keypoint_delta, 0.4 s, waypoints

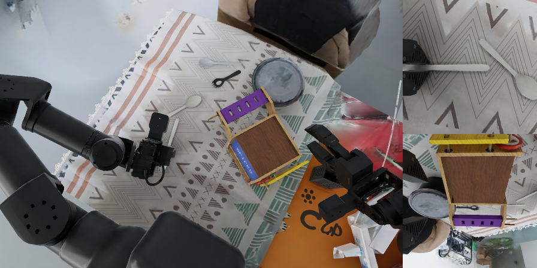R 290 796 167, -37 65 67, -31 -76 56, 56. L -115 1019 168, 6 98 21, 96 0 -29, 9. Camera 1035, 0 98 21, 100 0 0

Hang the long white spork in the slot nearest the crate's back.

R500500500 L501444500491500503509500498
